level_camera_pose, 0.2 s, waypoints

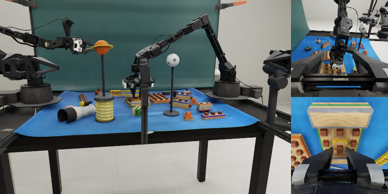R -43 229 1018, -8 97 25, -95 0 -32, 23. L -220 -13 957, 99 5 15, 15 -4 -99, 56. Camera 274, 0 22 98, 100 0 0
R489557505492597525405500468023 L445497489599505515515496401056

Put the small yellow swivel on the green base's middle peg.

R489553504491596525405499468024
